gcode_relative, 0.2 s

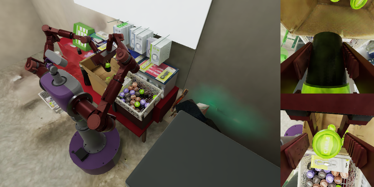R 445 102 316, -3 34 -94, 100 9 0, 54. L 446 104 256, 0 -64 -76, 100 1 -1, 43. Camera -185 -802 1137, 50 41 -76, 63 -77 0

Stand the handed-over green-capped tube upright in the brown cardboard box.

T1 G91 G1 X0.3 Y-0.3 Z2.6 A0.0 B0.0 C0.0 S61.5
T2 G91 G1 X0.4 Y0.8 Z0.3 A-0.1 B0.1 C0.2 S34.9
